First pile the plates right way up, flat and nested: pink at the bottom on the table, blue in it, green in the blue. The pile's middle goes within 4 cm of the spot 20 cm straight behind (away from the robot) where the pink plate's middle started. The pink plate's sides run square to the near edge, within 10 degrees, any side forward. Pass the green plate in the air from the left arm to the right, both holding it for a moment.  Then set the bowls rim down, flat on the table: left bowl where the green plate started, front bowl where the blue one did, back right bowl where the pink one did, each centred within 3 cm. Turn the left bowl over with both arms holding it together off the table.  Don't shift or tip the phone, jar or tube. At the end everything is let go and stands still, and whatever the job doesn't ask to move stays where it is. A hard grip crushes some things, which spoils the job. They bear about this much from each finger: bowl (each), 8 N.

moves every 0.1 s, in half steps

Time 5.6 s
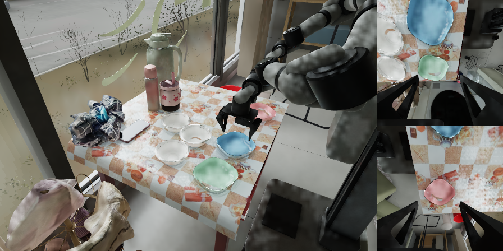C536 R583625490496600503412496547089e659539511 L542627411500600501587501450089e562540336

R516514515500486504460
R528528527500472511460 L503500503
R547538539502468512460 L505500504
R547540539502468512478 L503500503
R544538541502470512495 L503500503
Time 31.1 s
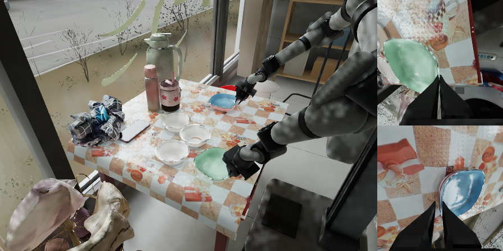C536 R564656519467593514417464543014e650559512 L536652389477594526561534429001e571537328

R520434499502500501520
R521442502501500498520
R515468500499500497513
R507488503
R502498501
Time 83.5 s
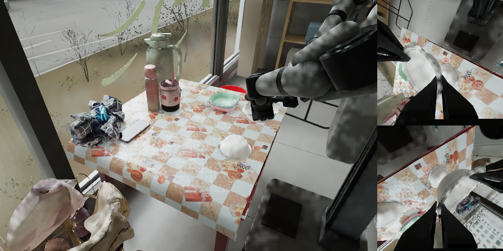C536 R579621452452584477432447449008e660529506 L569622429534585540499543410008e565532337

R533498483481498466500e501476492 L532492480480498470500
R533498483479498468500e494478493 L529492482480498470500
R528494483480494468500 L529492482478498469500
R530496484480494468500 L529492482478496469500
R530498484480494468500 L526492483480496470500
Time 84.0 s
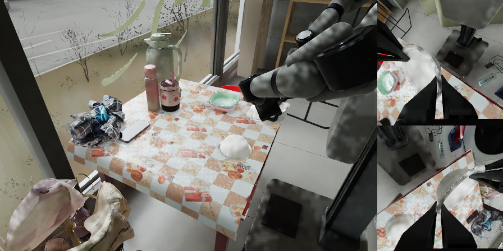C536 R587620448477589460420459456008e660526505 L577619424556578527512524404008e563533338

R532500485479496468500 L528494483478498469500
R532502485478496465500 L528494485476498469500
R531500487477496467500 L528494485476498469500
R529500486479496468500 L527494487476496469500
R531502487479496468500 L527494487476496469500
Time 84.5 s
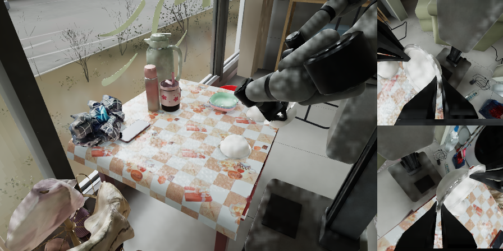C536 R594619445503582442412475460008e657529507 L585616422576564515518501402008e561536341

R529500488477494467500 L524494488476498469500
R531500489476494469500 L524494488476498469500
R531502489476496469500 L523494490476498469500
R529500488476496469500 L525494491476498469500
R528500490477496467500 L523494492474498468500
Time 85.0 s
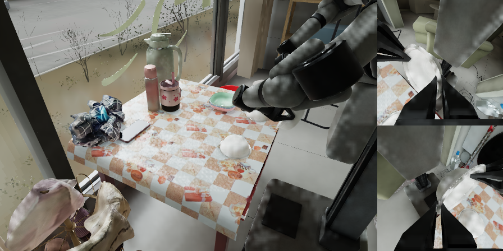C536 R601619442525564427408492461008e652535509 L590613420590543506517477404008e558540344

R529500492476494469500 L523494492474498468500
R529500492476496469500 L522494494474498468500
R529500492474496468500 L521494496473498470500
R526500493474496468500 L521494496473498470500
R526500495476496469500 L519496497476500469500
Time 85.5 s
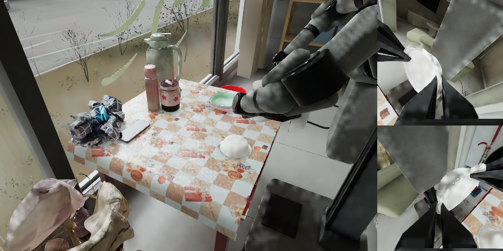C536 R606618441540541418409507460008e648543510 L595611420598521502511455412008e556545347

R526498495476496469500 L518496499475500466500
R524498499475496471500 L517496500474500468500
R524498499475496471500 L516496502474500468500
R524498499474496468500 L516496502476500469500
R524498499474496468500 L516496502474500468500
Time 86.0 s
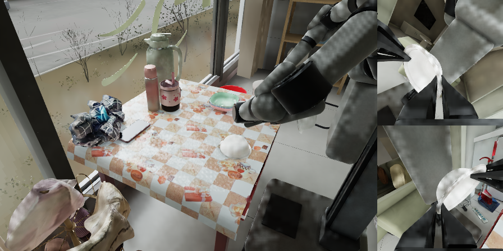C536 R612617441549507413414523454008e646553511 L599609421600491502496434425008e554552351

R524500499476498469500 L516498502474500468500
R520500499480498475500 L513500501481500473500
R516500502485498479500 L511500500485500479500
R508498501492498488527e491506496 L507500499492500488500
R502500501497498497527e490498498 L503502497
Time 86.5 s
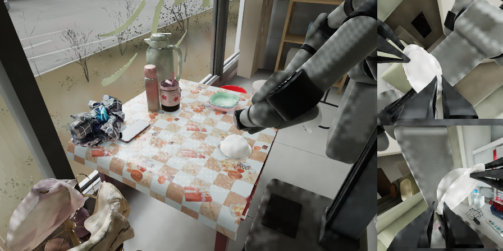C536 R616617441548487413419531450024e646558510 L601608422597476505485427433008e553557354

R500498500500498500517 L503500497
L503500497
L503500497
L504500495
L503500497
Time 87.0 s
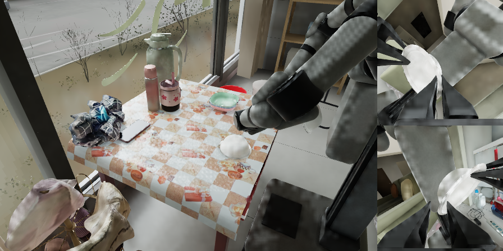C536 R616617441549487414419531450033e645558510 L601609422597475505485427434008e553557354

hold
hold
R489502517504512502500
R477506536507522503500
R470510548512532503500
R470512548514536502500 Le497492507
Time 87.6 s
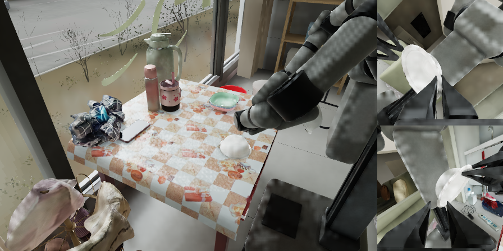C536 R612618447537492407413532463033e648555511 L601609422596474505484427434008e554556353

R474510543513536501500 L476498490497490512500e503464486
R476508544513536501500 L449496482494482526500
R477510551514536502500 L428498481492474531500
R477508556514536502500 L430500482491472527500
R482510566514536502500 L436506487490472515500
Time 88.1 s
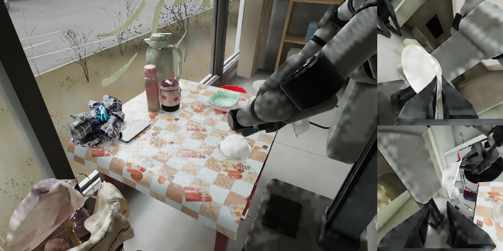C536 R607619456512501401406534489033e655550511 L592609417598489519504421438008e556547347

R484510576514536503500 L435508489488472508500
R490508556510524502500 L455510495491482505500
R497506524504512500500 L450516495490478498500
R499504502 L439520497486472492500
L427528494481468488500
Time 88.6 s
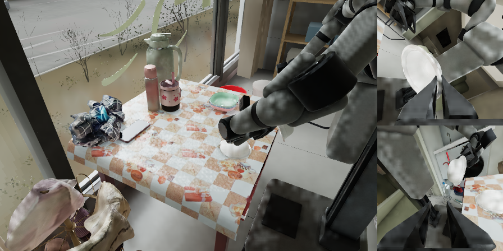C536 R605620467496508400406533507033e659547511 L577612416590492542516415450008e558545344

L428530490482468486500
L429528493484468487500
L432528492482470486500
L430528491482470486500
L429526493484468487500e501524492
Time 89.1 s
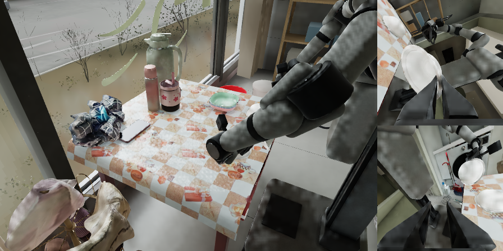C536 R605621467495508400406533507033e659547511 L559619413574490566515406469008e558549343

L429526493484468487500e501526492
L432530492482468486500
L430538487480468485500
L429532493482470486500
L434526497483472489500
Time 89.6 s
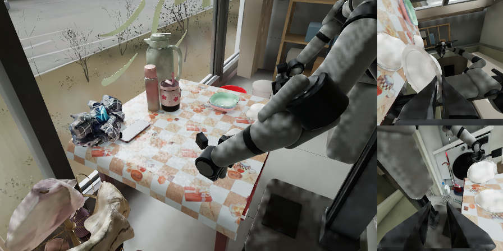C536 R605621467495508400406533508033e659547511 L542626410552494585509401487008e557554342

L448522500487476490500
L458520498490480492500
L474512500493490495500e502516494
L478510502494492498500e503514493
L479510498494492498500
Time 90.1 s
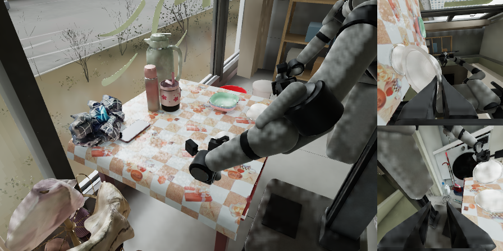C536 R605621467495508400406533508033e659547511 L534628411541496591505400493008e557558343

L483516495493490495500
L480512496494490498500
L480504501496492500500
L483504500496494498500
L484504498496494498500
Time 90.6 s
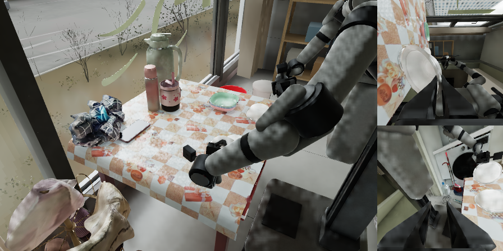C536 R605621467495508400406533508033e659547511 L531631409536499593501400498008e557558343

L483504500496494498500
L486504503
L487504501497496501500e502510494
L493502501e503508493
hold
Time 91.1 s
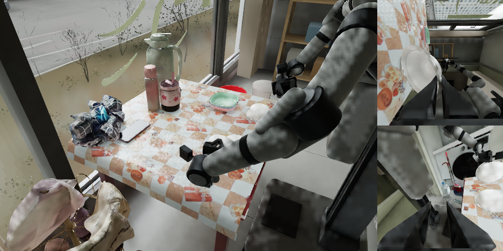C536 R605621467495508400406533508033e659547511 L528631410532499595501400499008e557560343

L502506496
L499504497
L499504497
hold
hold
L500520500
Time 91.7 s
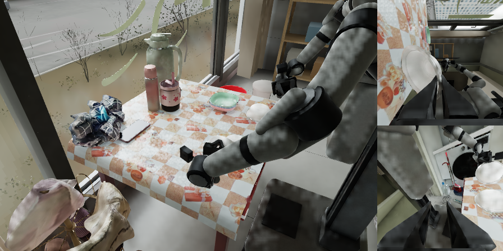C536 R605621467495508400406533508033e659547511 L528632410532500595501400499008e557560343

L500540500
L500546500
L503534510
L496508505499500502527
L491490496495498502527
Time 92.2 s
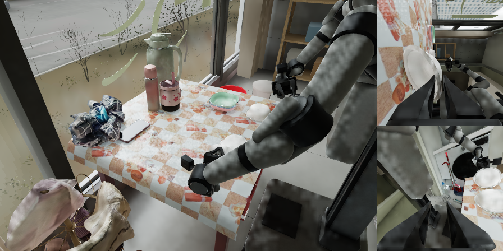C536 R605621467495508400406533508033e659547511 L529640409532503595500400503025e557565345

L489492485487500505535
L485496474481500510521
L484508470474500511529e506476479
L487514473475498509520e506478481
L486520477474498511526
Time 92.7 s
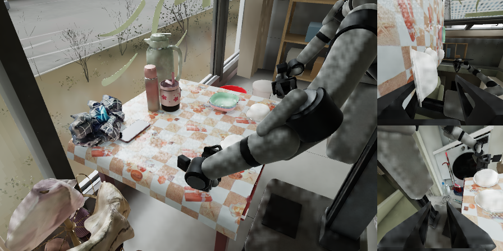C536 R605621467495508400406533508033e659547511 L526642404532521593507402520068e557560342

L492532473472500510517
L490534483477500510510
L487536490479500509500
L493540491483500506500
L495540491484500507500
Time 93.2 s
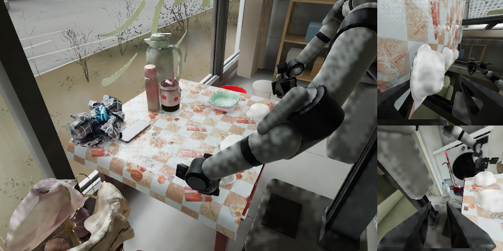C536 R605621467495508400406533508033e659547511 L524652397529544585513410542085e557559342

L496528498491500505500
L496518498495500502500
L490508477
L483502456
L479486450
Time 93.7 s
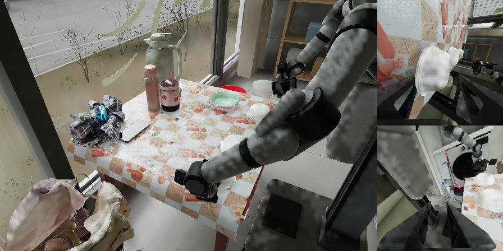C536 R605621467495508400406533508033e659547511 L523656392529548583515412545085e557560343

L479476457
L484476470
L478456465
L476436458
L479452468
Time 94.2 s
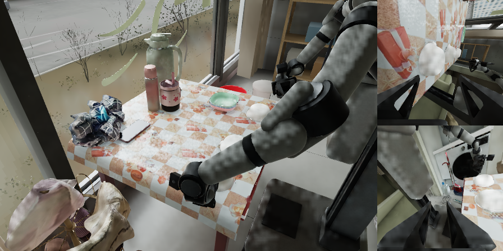C536 R605621467495508400406533508033e659547511 L519647382528548583515412546085e558556340

L489478489
L501496503
L503498508
L501498507
L501498507
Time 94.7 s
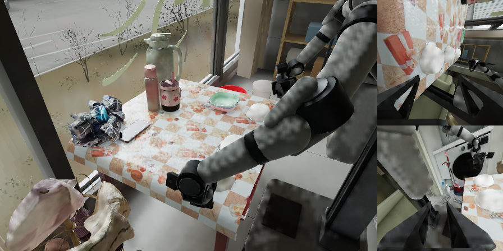C536 R605621467495508400406533508033e659547511 L518646381527548583515412546085e558554339

L501500503
hold
hold
hold
hold
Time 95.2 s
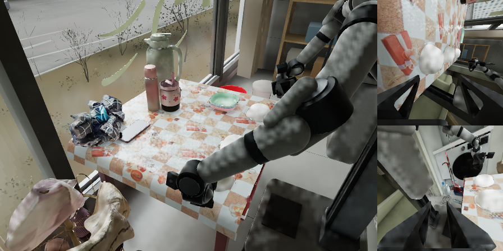C536 R605621467495508400406533508033e659547511 L518645381528548583515412545085e558554340

hold
hold
hold
hold
hold
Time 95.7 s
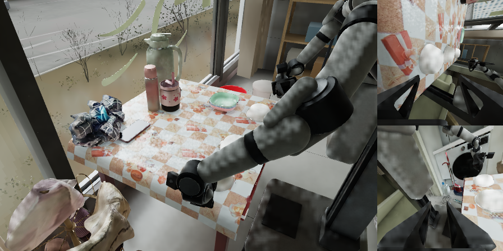C536 R605621467495508400406533508033e659547511 L518645381528548583515412545085e558554340

hold
hold
hold
hold
hold
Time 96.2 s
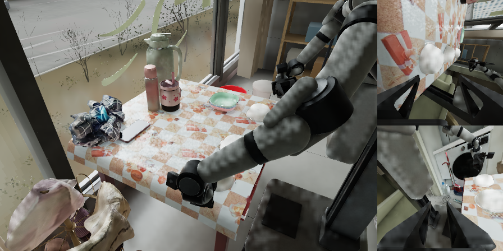C536 R605621467495508400406533508033e659547511 L518645381528548583515412545085e558554340

done
